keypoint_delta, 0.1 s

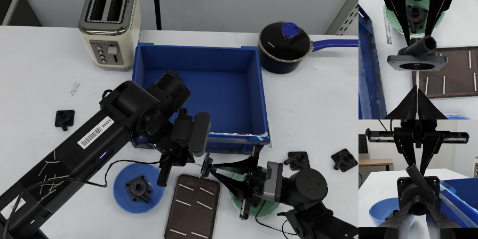R 84 622 181, -96 -7 28, 28 1 96, 17. L 21 604 199, 47 87 -14, -27 -2 -96, 1. Camera 776, 0 90 44, 100 0 0

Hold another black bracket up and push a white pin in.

R500500500505501516495500484 L501499500502500505499499496
